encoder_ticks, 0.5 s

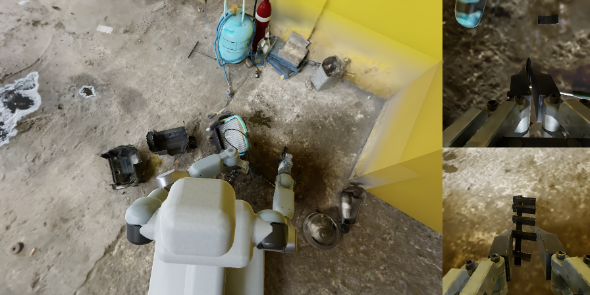R joints -70 69 33 67 25 -8 1, 492 -456 52, 78 -19 -60, -24 -97 0, 24. L joints 33 -88 36 -65 37 36 65, 338 -146 54, -6 -21 -97, -96 27 0, 5. Camera 12 -43 1502, 32 1 -95, 6 -100 1
1255,2832,2423,2807,2334,1961,2062,24,2425,1044,2457,1310,2470,2452,2789,5

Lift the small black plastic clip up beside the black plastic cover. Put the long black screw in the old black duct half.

1205,2819,2431,2895,2346,1916,2071,0,2411,1070,2461,1241,2476,2488,2834,0
